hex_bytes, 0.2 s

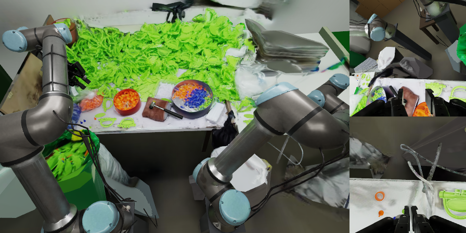R 707 962 593, 0 100 0, -100 0 -9, 6. L -444 706 641, 68 67 -31, -73 66 -17, 40. Camera 1037, -2 84 54, 100 2 0

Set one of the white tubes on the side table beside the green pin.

7FA8067FF800800800FFF8008008008008008008D2
